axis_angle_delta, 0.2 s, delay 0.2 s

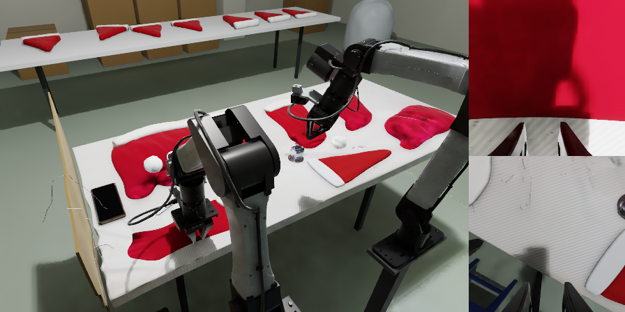R 296 -131 225, 30 19 -93, 50 -86 -1, 24. L 290 230 23, 0 0 -100, -1 -100 0, 24. Camera -230 419 659, 71 -41 -57, -50 -86 0

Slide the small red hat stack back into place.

right position: 0.0 0.0 0.0; gripper: 2.5
left position: 1.4 -0.1 -0.4; rotation: -0.29 0.84 0.46 1.1; gripper: 2.5
